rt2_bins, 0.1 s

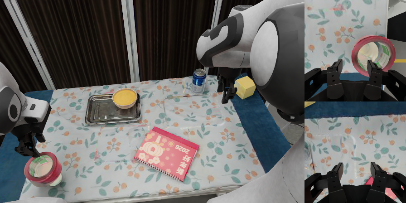R 481 -307 200, 0 1 -100, -100 -4 0, 53. L 304 341 177, 0 0 -100, -100 1 0, 48. Camera -125 -39 804, 70 0 -72, -3 -100 -3

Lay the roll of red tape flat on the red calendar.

0 126 123 129 128 129 128 1 128 128 128 128 128 128 111
